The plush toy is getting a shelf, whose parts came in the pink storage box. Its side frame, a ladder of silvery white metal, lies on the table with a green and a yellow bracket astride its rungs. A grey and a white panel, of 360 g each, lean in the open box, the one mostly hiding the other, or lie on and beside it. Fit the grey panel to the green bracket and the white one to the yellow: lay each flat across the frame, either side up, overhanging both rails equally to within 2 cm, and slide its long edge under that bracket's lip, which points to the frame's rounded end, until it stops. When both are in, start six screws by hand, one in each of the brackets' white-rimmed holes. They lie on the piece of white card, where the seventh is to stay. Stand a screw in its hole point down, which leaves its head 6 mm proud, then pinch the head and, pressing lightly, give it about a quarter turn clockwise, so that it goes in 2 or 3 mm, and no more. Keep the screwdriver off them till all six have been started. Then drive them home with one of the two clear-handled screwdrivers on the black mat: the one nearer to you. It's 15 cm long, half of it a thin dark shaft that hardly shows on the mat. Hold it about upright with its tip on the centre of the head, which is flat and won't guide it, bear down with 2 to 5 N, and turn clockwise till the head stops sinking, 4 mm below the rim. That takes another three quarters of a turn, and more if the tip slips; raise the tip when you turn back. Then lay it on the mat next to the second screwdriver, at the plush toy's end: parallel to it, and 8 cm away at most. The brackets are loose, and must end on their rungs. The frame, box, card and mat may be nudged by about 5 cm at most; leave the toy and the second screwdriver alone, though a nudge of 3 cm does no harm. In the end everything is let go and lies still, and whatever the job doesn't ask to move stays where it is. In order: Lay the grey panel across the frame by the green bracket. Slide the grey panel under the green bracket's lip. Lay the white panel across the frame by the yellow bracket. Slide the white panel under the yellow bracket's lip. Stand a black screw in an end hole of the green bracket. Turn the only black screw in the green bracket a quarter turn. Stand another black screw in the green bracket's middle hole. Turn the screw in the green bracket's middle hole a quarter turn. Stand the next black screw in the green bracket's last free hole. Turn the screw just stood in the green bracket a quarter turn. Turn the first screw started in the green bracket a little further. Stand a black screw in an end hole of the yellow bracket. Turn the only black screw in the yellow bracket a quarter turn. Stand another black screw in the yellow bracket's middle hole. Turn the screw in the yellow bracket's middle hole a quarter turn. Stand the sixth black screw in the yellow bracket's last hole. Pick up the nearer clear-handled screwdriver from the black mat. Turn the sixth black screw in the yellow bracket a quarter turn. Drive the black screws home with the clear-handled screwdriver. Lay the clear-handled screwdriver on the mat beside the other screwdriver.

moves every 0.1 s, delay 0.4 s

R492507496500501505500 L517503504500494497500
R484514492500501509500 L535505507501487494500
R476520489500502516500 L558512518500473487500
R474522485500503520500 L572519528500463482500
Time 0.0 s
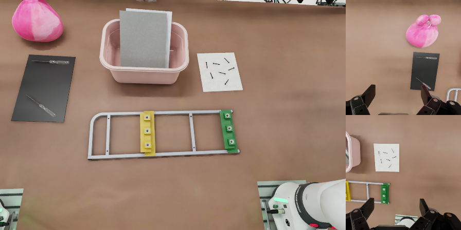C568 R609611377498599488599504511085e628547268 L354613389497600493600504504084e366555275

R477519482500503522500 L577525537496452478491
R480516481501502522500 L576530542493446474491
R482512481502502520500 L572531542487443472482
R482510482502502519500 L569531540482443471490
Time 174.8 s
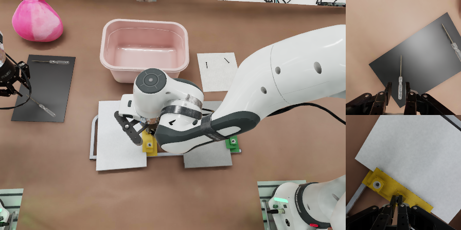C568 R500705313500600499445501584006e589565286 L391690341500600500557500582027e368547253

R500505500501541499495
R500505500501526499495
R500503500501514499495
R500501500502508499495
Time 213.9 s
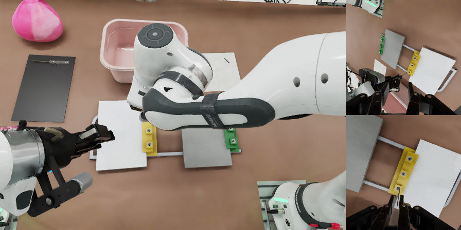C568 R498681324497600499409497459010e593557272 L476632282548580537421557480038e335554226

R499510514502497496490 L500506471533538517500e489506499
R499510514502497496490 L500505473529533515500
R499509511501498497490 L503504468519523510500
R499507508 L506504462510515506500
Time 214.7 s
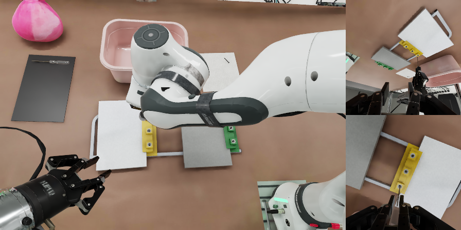C568 R498683327499600501410500457010e591559274 L475639268554567550430503571038e332557222

R503497498 L503497490499503500500
R503497498 L503497490499503500500
R503497498 L503497491
R503497498 L502497494
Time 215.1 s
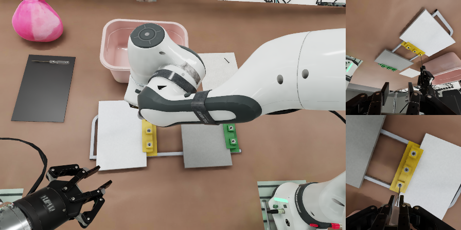C568 R497684328500600501410500456010e590560275 L475640264555567550433499574038e332557222

R503497498 L501497498
R503498498 L501497500
R503499498 L501497501
R503500498 L500498501
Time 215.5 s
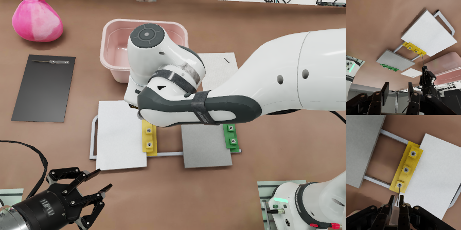C568 R497684328500600501410500456010e590560275 L476640261556567549435500576038e332557222

R503501498
R502501499
hold
hold
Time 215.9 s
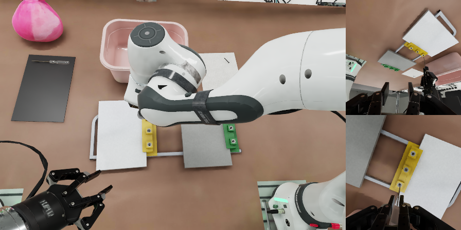C568 R497683327500600501410500456010e590560275 L476639261557567548435500576038e331557223

hold
hold
R499503501
R499505501
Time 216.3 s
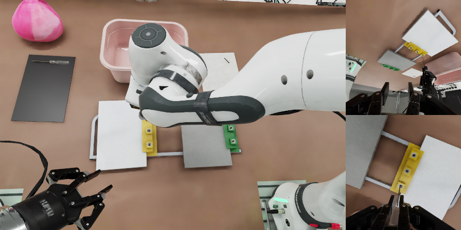C568 R498683327500600501410501456010e591559274 L476639262556567548435500576038e331557223

R499506501
R498507501
R498506501
R497505502
R497504502
R497504502
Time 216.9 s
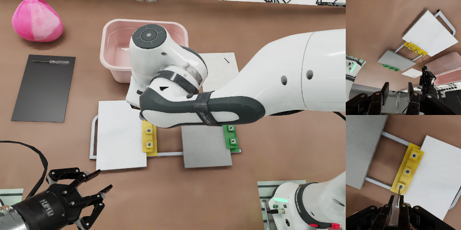C568 R499684327500600501410501456010e591559274 L476639262556567548435500576038e331557223

R497504502
R497504502
R497504502
R497504502
R497503502
R498503501
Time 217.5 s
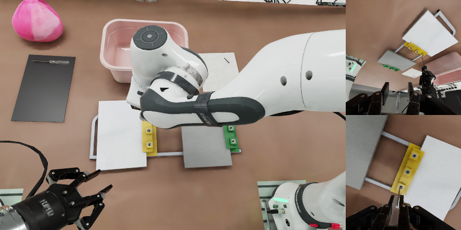C568 R499684327500600501410500456010e591559274 L476639262556567548435500576038e331557223

R498502501
R498501501
R498500501
R498499501
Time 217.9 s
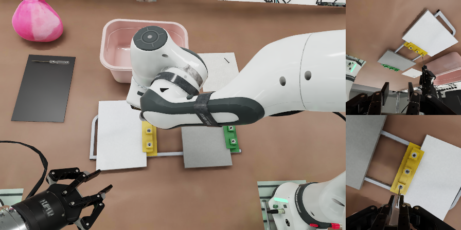C568 R499685327500600501410500456010e590559274 L476639262556567548435500576038e331557223

R498499501
R498499501
R498499501
hold
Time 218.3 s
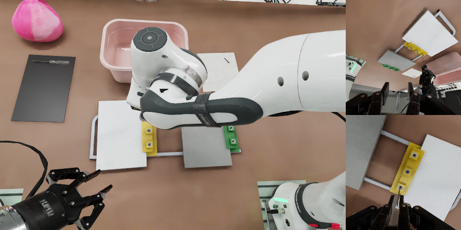C568 R499685327500600501410500456010e590560275 L476639262556567548435500576038e331557223

hold
hold
hold
hold
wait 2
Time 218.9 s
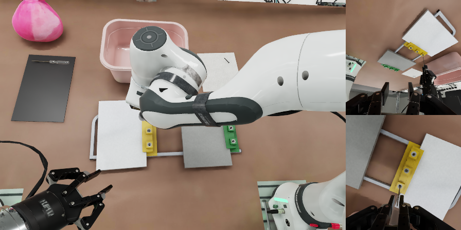C568 R498685327499600501410500456010e590560275 L476639262556567548435500576038e331557223

R501500499
R502501499
R502502499
R502503499
R502504499
R502505499
R503505498
R503506498
R503506498
R504506498
R504506498
R504506497
R504506497
R504506498
R504506498
R504505498
R504505498
R504505498
R504505498
R504505498
R504505498
R504505498
R504505498
R504505498
R504505498
R504505498499508499490
R504505498499516499490
R503505497499532499490
R503506497499545499490
R503506497499555499490
R503506497498561499490
R503506497498563500490
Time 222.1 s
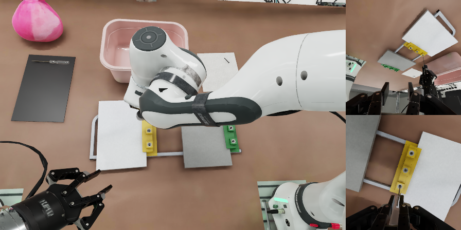C568 R498685327500600501404500470010e590560275 L476639262556567548435500576038e331557223

R503506497498565500490
R503506496498565500490
R502506496498565501490
R502506496497565501490
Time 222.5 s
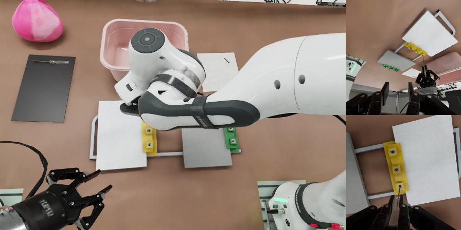C568 R498686327501600502405501531010e589560273 L476639262556567548435500576038e331557223

R502506496497566501490
R501506496498566501490
R501506496498566501490
R500506496498565501490
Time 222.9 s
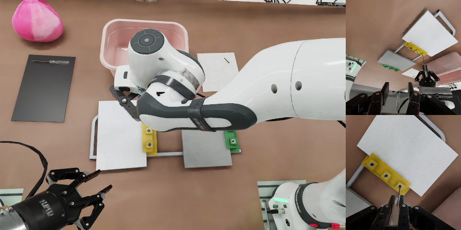C568 R499686327502600501439500579010e588560272 L476639262556567548435500576038e331557223

R500506496498565501490
R500506497498557501490
R500506497498550501490
R500505498498532501490
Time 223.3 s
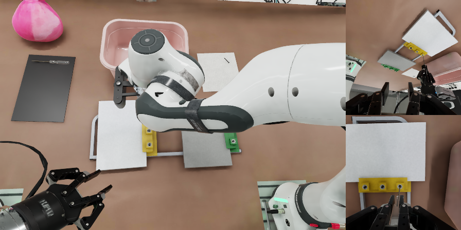C568 R499686327501600500513500599010e587560269 L476639262556567548435500576038e331557223

R500505498498518501490
R500505498498508501490
R500505498498504500490
R500505498498502500490
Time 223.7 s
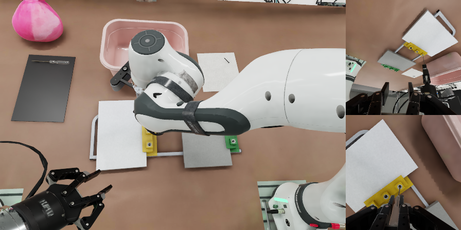C568 R499686326501600500558500581010e586561268 L476639262556567548435500576038e331557223

R500505498
R500505498
R500505498
R500505498
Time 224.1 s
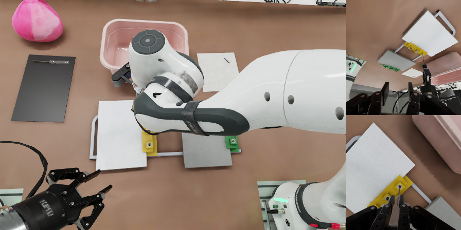C568 R499686326500600500566500575010e585561268 L476639262556567548435500576038e331557223

R500505498
R500505498
R500505498
R500505498
R500505498498510500490
R499505497498518500490
R499505497498533500490
R499506497498545500490
R498506497498558501490
R498506497498565500490
R498506498498570500490
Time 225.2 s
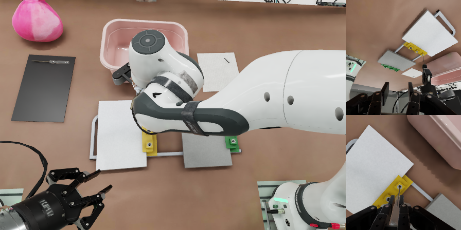C568 R499687326500600500577500564010e585561267 L476639262556567548435500576038e331557223

R498506498498571500490
R498506498498572500490
R498506499498572500490
R498506499498572500490
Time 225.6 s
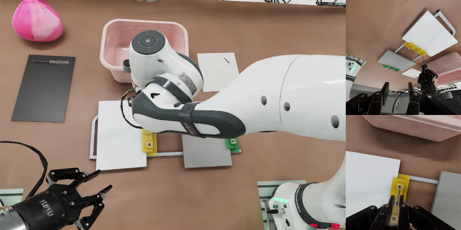C568 R499687326500600500599500514010e584561265 L476639262556567548435500576038e331557223

R498506499498572500490
R498506500498572500490
R499506500498572500490
R499506500498562500490e490507491
